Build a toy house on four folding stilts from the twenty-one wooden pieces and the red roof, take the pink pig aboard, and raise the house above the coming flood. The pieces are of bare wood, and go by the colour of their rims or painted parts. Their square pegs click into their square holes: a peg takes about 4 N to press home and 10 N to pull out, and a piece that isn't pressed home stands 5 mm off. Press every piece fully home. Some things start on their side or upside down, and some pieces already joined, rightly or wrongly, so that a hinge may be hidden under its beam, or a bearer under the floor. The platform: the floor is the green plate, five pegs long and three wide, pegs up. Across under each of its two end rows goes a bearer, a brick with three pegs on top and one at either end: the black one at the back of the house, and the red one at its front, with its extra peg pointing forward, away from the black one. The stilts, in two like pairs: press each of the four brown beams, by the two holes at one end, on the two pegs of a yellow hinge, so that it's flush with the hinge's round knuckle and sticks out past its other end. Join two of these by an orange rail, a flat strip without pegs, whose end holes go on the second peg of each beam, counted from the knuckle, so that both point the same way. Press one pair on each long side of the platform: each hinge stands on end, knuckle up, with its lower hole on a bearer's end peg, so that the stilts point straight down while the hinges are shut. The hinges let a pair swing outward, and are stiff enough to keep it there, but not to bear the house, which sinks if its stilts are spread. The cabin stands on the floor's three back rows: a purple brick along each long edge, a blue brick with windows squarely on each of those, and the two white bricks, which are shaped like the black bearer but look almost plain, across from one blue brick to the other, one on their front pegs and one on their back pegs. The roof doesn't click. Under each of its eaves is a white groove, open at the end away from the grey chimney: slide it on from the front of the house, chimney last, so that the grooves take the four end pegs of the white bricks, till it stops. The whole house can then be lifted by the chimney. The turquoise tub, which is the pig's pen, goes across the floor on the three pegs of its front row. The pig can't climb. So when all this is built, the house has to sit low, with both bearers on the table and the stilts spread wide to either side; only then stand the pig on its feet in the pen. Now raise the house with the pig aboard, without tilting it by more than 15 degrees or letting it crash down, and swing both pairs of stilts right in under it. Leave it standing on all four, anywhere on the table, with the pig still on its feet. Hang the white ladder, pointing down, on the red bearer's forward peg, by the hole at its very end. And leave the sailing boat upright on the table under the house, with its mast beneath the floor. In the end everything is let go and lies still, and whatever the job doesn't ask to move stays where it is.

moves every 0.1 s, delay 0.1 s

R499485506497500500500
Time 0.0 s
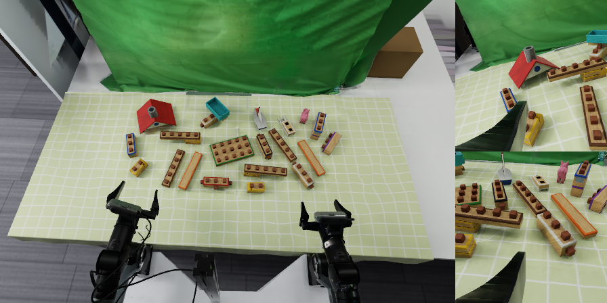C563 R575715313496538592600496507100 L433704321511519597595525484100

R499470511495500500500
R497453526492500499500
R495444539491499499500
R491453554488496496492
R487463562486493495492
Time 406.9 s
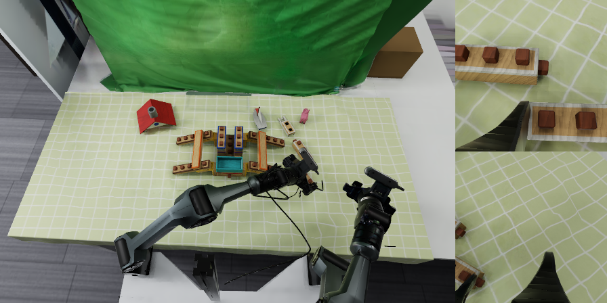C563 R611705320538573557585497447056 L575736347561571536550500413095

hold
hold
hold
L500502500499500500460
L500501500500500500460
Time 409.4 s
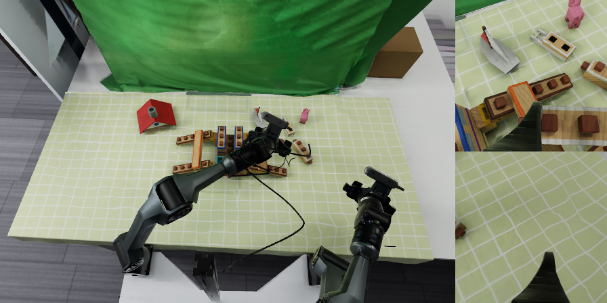C563 R611705320538573557585497447056 L540705369535572560588497453076

L426468517502471498490
L422480512501471500490
L427493505500474503490
L433500501500477505490
L452507502501484504490
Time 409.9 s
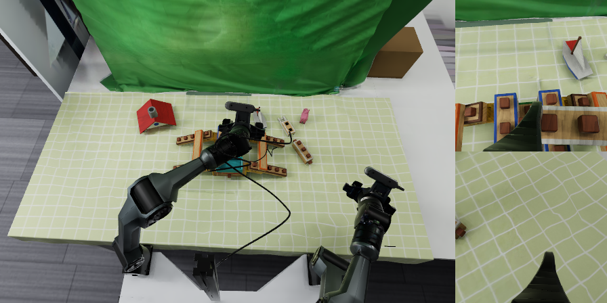C563 R611705320538573557585497447056 L512697375510571569599497488076

L468511504501490502490
L483506503501495500490
L492498503502498499490
L497491502503499499490
L499489502503499499490
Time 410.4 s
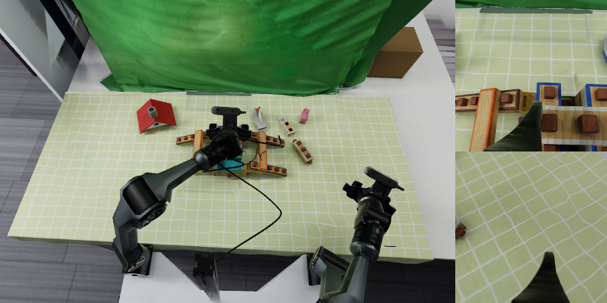C563 R611705320538573557585497447056 L502703376500572569600501499076

L498490501
L498490501
L498491501
L499494501
L499497501
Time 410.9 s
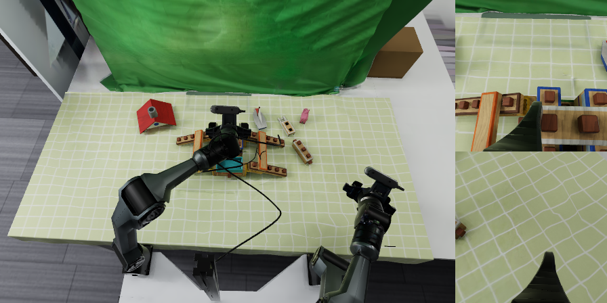C563 R611705320538573557585497447056 L502701377500571570600500499076

L499498500
hold
hold
hold
hold
hold
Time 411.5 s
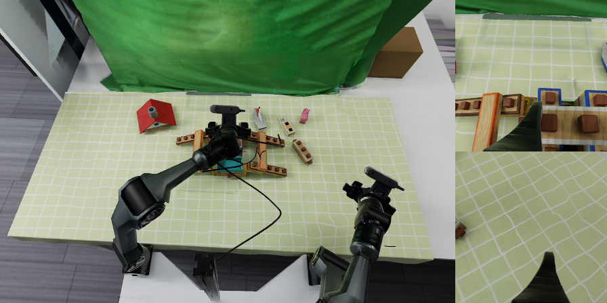C563 R611705320538573557585497447056 L502701377500571571600500500076

L501500507
L503501515500501500490
L504504518
L504512519498502501490
L505516515497502501490
L506515513498503501490
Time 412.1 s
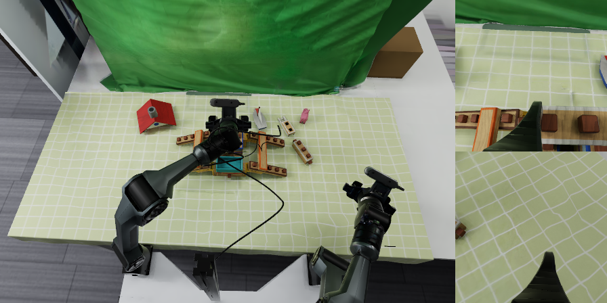C563 R611705320538573557585497447056 L502699382500569572600499501076

L506514509498503501490
L506512506
L506512504
L506511503
L506511502
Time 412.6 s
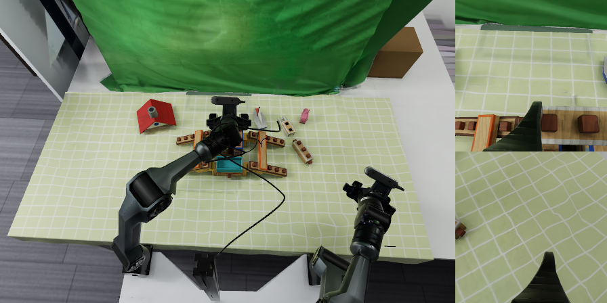C563 R611705320538573557585497447056 L502701385500570571600500500076

L506511502
L506511501
L505512501
L505512501
L505512501
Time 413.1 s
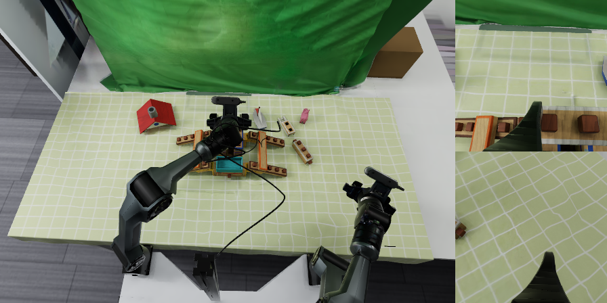C563 R611705320538573557585497447056 L502701385500570572600500500076

L504513501
L504514501
L504514500
L503515500
L503515500
L503514500
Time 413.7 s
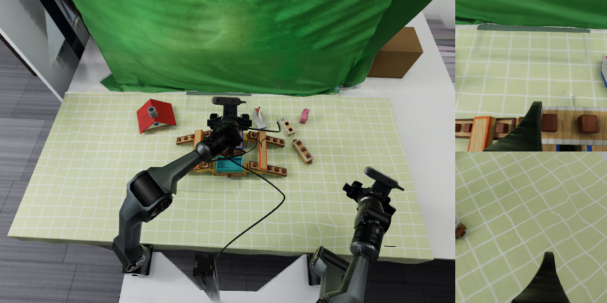C563 R611705320538573557585497447056 L503702386501570572600500499076

L503513500
L503513500
L503513501
L502511501
L501507500
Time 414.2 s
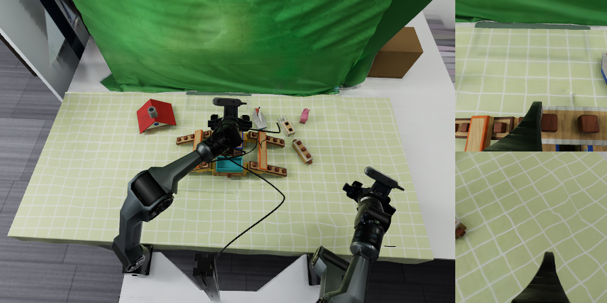C563 R611705320538573557585497447056 L503704386501570571600500498076

L501503500
hold
hold
L497525494495498502490
L493550488490497505490
L489564483486495507490
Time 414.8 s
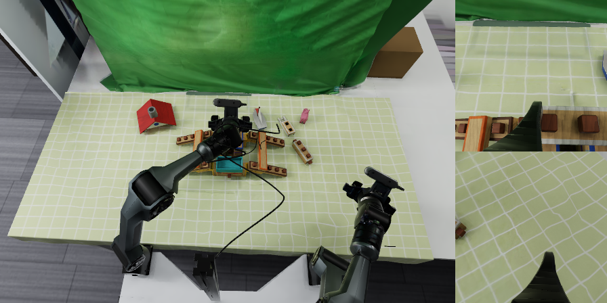C563 R611705320538573557585497447056 L504706386501571571600500498076

L484572478482494509490
L483573476481494510490
L483575474480494511490
L484574474480494510490
L483573475481494510490
L490546484488496507490
L496520494495498503490
L498509497498499501490
L500499500501500500490
L499502499
L499504498
L499504498
L499504498
L499504498
L498504499
L498504499
L498504499
L499503499
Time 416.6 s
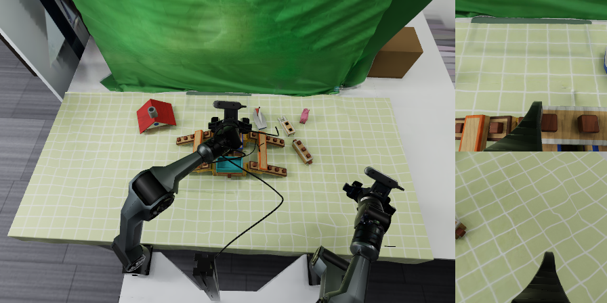C563 R611705320538573557585497447056 L504707386502571571600500498076

L499503499
L499503499
L499503499
L499503499
L499503499
L499503499
L499502499
L499502499
R512495511501500494500 L500502499499499500515
R524490522502499487500 L500502500499500500515
R529482545506493481500 L500501500500500500513
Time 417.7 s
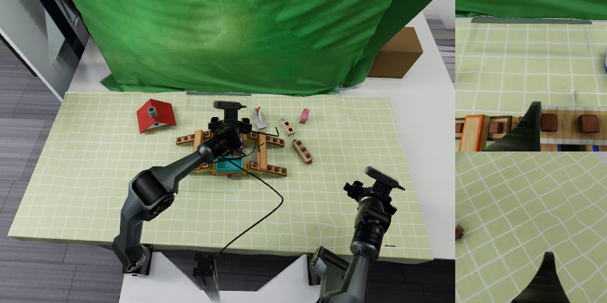C563 R613704321541572557585494447056 L503708385501571570600500498084

R527479564508487477500 L501494501
R512483569508482481500 L502481493
R497489567508479486500 L502467486502501499500
R472505571505469492500 L480462485500501500500
R452516577504461496500 L459459487499502500500
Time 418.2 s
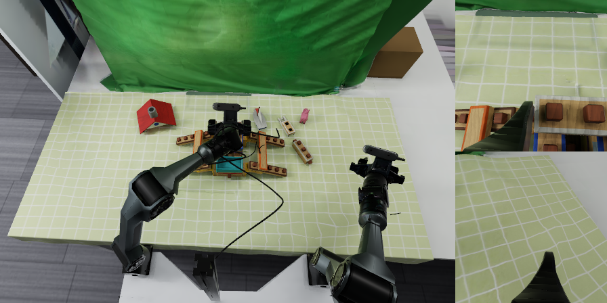C563 R621700345544556570590476463056 L502707383499573569600501500091

R438529565499459502500 L440466489498501500500
R432536549495460507500 L429475491497500500500
R430543528490463510500 L428481488497501499500
R431547515487465512500 L432483485498502498500
R438546502485470512500 L435485479500502497500
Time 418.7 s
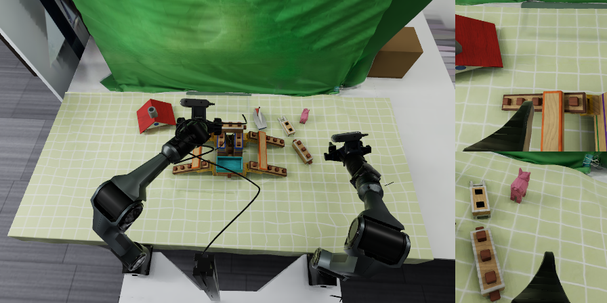C563 R597713367498560580597481517056 L475700377496578562600504502091

R445543493484474511500 L437487475501502497500
R461536496488483507500 L440489469503501497500
R474530502493490504500 L442491466504501497500
R487518504497496502500 L446494461505500497500
R494508504 L449497458506500498500
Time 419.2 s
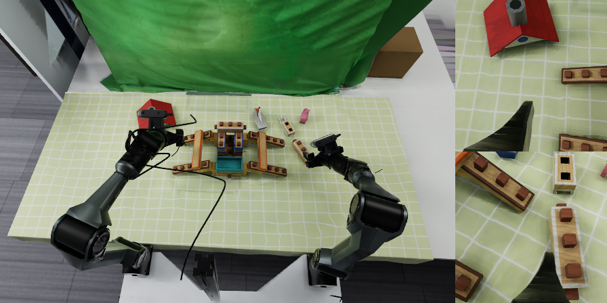C563 R579729367469570564589499545056 L445701364496582558600502505091

R498502503 L454501455508499498500
R499500503 L458504454509498499500
R499500503 L466506458510497500500
R499500503 L472506462511497501500
R499500502 L480504472510498502500
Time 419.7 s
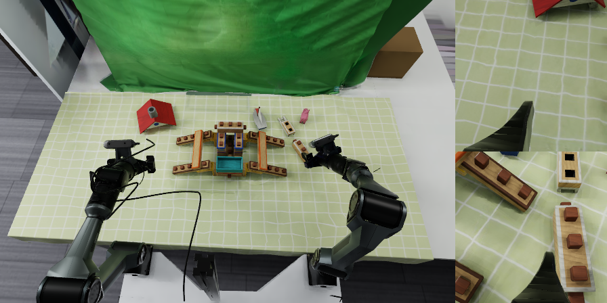C563 R579731368468570563589499546056 L425707342495580559599499511091

L485501480510498502500
L492494492509499502500
L496490501508500502500
L498487506507501502500
L499487507506501502500
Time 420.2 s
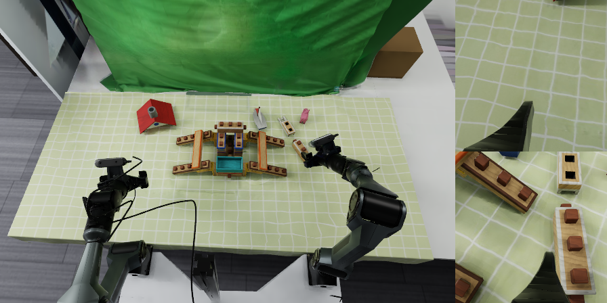C563 R579731368468570564589499546056 L421711334493578562599499513091

L499487506506501501500
L499487506506501501500
L499489506505501502500
L499492505504500501500
L499494503
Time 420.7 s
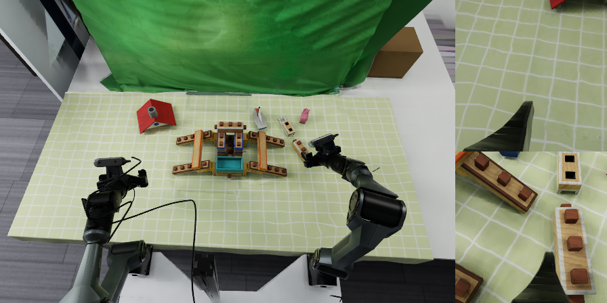C563 R579731368468570564589499546056 L421710335493575565599498513091

L499495502
L500497501
hold
hold
hold
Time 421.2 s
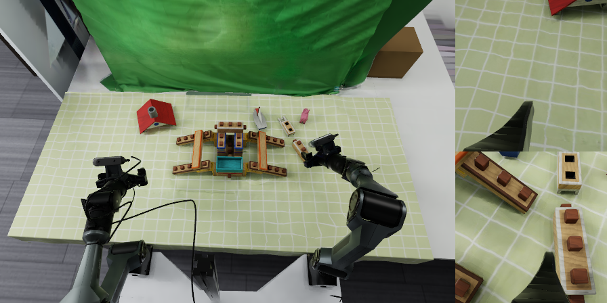C563 R579731368468570564589499546056 L420708336492574567599498513091

hold
R497508504
R494516509
R493521512
R494522513
